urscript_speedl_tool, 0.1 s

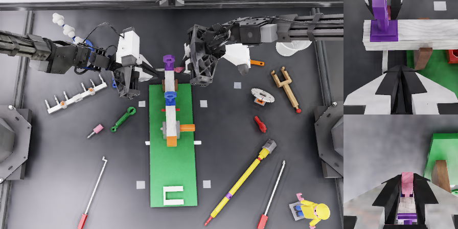R 19 750 352, -49 87 -2, 3 0 -100, 11. L -58 755 333, 81 59 1, 3 -1 -100, 0. Camera 800, -1 96 29, 100 1 0

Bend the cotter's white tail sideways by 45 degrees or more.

speedl(in_tool([0.000, 0.000, 0.000, 0.00, 0.00, 0.00]), a=5) # right
rq_move(255) # right
speedl(in_tool([0.000, -0.034, 0.007, 0.00, 0.00, 0.00]), a=5) # left
rq_move(255) # left
